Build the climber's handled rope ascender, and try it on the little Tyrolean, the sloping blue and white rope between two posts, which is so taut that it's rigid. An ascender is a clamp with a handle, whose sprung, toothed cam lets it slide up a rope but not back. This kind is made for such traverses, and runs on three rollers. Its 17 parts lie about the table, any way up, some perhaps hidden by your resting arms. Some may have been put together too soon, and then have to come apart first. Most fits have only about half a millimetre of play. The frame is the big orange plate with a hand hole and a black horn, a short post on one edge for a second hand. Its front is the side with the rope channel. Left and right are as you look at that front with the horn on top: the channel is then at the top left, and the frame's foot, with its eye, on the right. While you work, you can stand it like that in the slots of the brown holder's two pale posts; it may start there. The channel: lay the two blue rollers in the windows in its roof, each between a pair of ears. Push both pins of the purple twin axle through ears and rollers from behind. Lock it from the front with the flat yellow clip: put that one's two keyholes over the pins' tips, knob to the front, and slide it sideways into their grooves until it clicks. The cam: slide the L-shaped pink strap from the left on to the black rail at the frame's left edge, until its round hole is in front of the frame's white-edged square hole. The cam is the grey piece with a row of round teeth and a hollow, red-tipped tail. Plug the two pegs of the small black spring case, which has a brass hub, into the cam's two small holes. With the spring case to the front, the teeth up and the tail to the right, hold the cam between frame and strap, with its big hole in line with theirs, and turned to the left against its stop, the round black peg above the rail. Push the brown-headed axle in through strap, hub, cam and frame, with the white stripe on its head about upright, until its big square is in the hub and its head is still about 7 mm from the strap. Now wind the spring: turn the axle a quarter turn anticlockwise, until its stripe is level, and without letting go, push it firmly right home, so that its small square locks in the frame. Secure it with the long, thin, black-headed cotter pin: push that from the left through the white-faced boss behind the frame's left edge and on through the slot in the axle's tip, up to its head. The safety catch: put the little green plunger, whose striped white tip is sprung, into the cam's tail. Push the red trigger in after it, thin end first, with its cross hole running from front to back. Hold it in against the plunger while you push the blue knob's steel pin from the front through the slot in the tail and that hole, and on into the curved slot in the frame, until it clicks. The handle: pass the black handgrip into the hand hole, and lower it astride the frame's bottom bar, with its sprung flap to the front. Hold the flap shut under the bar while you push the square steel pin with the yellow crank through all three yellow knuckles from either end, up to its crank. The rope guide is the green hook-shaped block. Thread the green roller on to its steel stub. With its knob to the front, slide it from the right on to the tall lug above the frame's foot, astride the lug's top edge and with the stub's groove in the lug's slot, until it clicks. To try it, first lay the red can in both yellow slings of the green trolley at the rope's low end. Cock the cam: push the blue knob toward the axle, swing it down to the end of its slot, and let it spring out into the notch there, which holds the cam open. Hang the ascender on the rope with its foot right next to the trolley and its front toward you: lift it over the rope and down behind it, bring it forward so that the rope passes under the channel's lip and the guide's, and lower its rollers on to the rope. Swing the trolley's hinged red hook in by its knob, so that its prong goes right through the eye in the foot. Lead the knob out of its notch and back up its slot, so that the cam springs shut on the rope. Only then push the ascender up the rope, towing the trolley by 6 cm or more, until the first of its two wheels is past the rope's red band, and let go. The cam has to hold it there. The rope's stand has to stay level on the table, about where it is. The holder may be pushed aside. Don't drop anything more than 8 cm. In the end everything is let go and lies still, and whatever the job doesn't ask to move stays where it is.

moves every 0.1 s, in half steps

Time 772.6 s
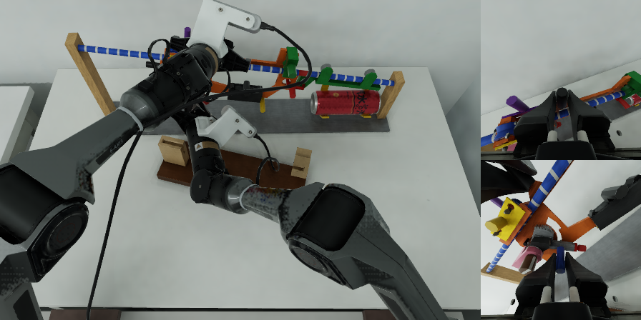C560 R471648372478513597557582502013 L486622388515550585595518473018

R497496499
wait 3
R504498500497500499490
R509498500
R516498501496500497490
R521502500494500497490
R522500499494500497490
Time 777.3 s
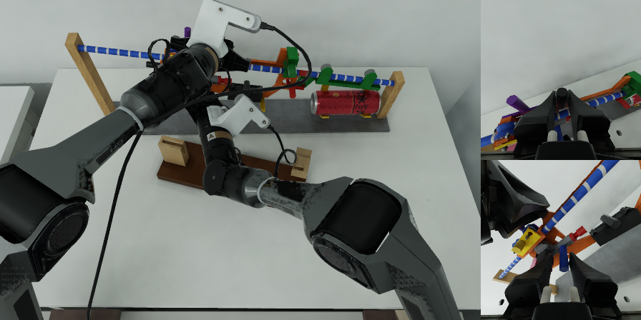C560 R477640372477513596556583502028 L487622388515550585595517473018

R503504501
R503504501
R512510485
R518514475499502498500
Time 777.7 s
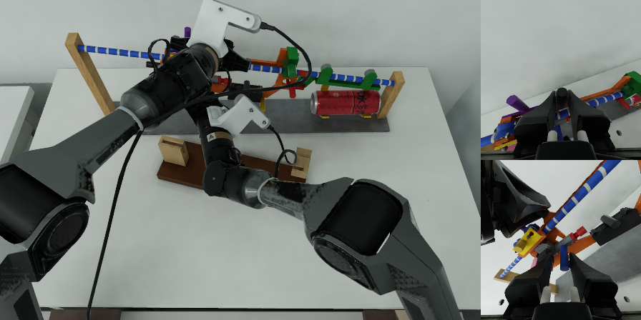C560 R478639371478513597557582502028 L487622388515550585595517473018

R517516473
R512514471
R507510471
R506508472
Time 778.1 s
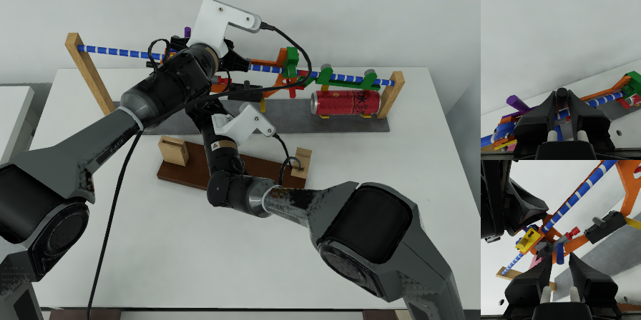C560 R480640367479513597557582501028 L487622388515550585595517473018

R506508477
R501504477
R501498477496498502500
R502502483
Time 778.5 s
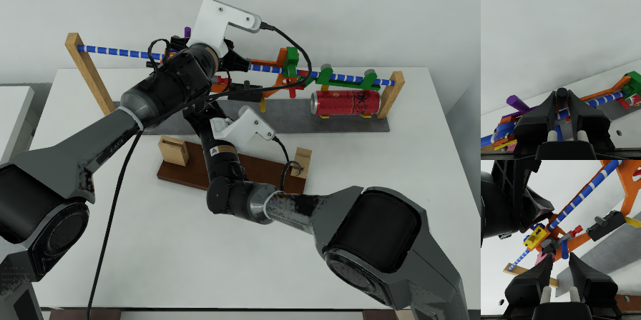C560 R479637363477512597556582503028 L487622388515550585595517473018

R504510491
R504518495
R504522495
R504522495
